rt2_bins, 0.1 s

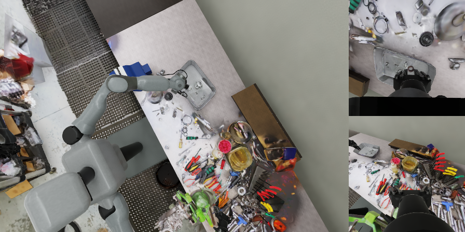R 538 -578 260, 51 26 -82, 48 -88 2, 89. L 716 245 83, 29 2 -96, -44 89 -11, 30. Camera 482 -3 1325, 4 6 -100, 88 -47 0

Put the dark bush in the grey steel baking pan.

0 128 128 128 128 128 128 0 129 128 116 127 128 130 211
